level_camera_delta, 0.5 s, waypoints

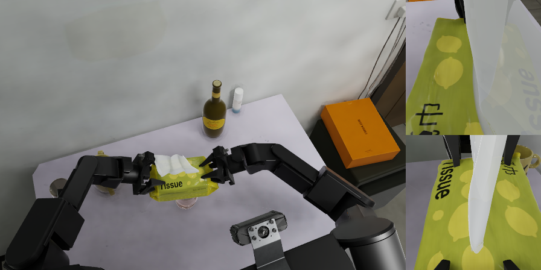R 15 998 506, -92 36 -15, -16 -1 99, 30. L -87 1001 497, 88 46 15, 17 -1 -99, 48. Camera 1188, 2 84 54, 100 -2 0

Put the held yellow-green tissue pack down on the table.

R500501501500500499548 L501499500500500499459
